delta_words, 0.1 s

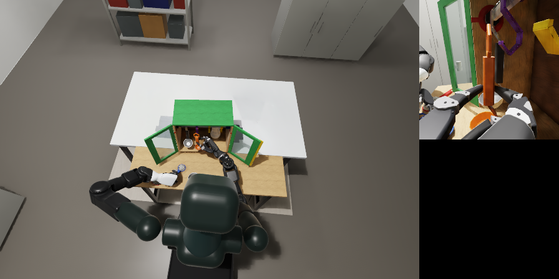R -48 1106 610, -98 -7 21, 20 5 98, 14, tips 21 75 203, 16 111 201, 3 69 135, -20 76 137, -43 84 138. L -187 1260 442, 34 79 51, 83 0 -56, 16, tips 7 92 184, 9 131 179, 20 97 133, 42 104 129, 65 111 125. Camera 1277, 2 87 49, 100 -2 0

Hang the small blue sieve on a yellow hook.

R right 2 away 2 tipaway 0 close 14i500500500 L up 12 away 4 tipaway 1 close 16l500500500
